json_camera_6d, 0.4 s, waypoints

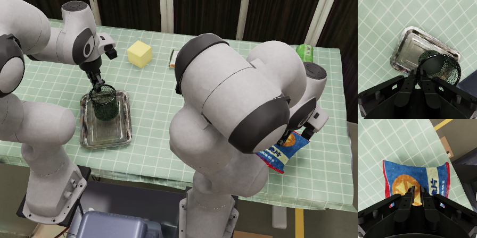R 330 66 1206, -1 57 82, -65 62 -44, 12. L -283 -110 1300, 2 62 78, 57 64 -52, 5. Camera 1155, 0 -58 -82
{"right": {"position": [0.330, 0.066, 1.206], "rotation": [0.757, 0.541, -0.367, -0.653, 0.616, -0.441], "gripper": 0.012}, "left": {"position": [-0.283, -0.110, 1.300], "rotation": [0.820, -0.456, 0.346, 0.573, 0.637, -0.517], "gripper": 0.005}}

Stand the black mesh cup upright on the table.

{"right": {"position": [0.335, 0.065, 1.197], "rotation": [0.760, 0.530, -0.377, -0.650, 0.619, -0.440], "gripper": 0.012}, "left": {"position": [-0.281, -0.111, 1.292], "rotation": [0.808, -0.484, 0.336, 0.589, 0.641, -0.491], "gripper": 0.000}}
